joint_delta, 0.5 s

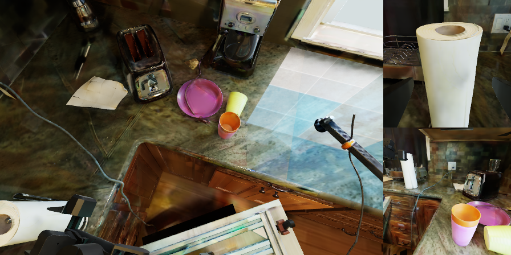R joints 57 67 36 18 -1 0, 215 330 243, 53 82 -22, 84 -54 0, 86. Camera 149 2 758, 38 -11 -92, -29 -96 0

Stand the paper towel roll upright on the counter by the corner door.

R502564508573501501500
